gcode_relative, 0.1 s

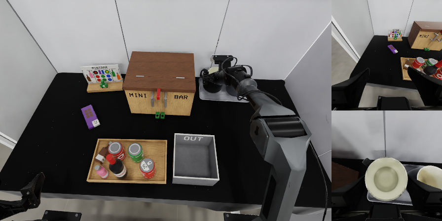R 594 -267 83, 68 2 -73, 3 -100 0, 89. L 109 319 198, 84 7 -53, 10 -99 2, 99. Camera 21 -49 638, 57 1 -82, 2 -100 0

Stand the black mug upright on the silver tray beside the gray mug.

T1 G91 G1 X0.2 Y-0.2 Z-2.7 A0.0 B0.0 C0.0 S78.6
